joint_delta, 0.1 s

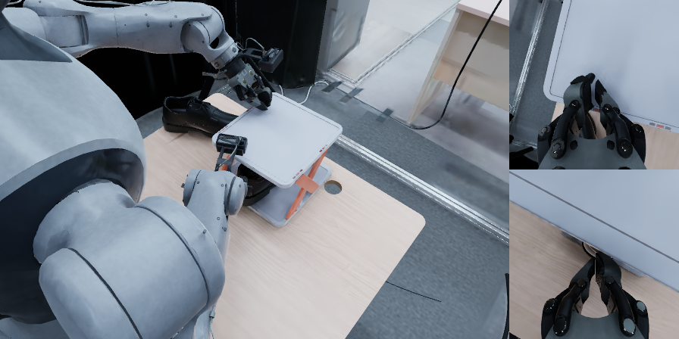R joints -90 -85 56 -110 -92 4 59, 363 2 91, 57 33 -76, 50 -86 0, 0. L joints 19 -59 -18 -63 31 -44 -33, 549 80 193, 20 -66 -73, -96 -29 0, 0. Camera -31 -405 836, 48 43 -77, 67 -74 0

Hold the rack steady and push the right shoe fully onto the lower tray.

L498502501497496503497500
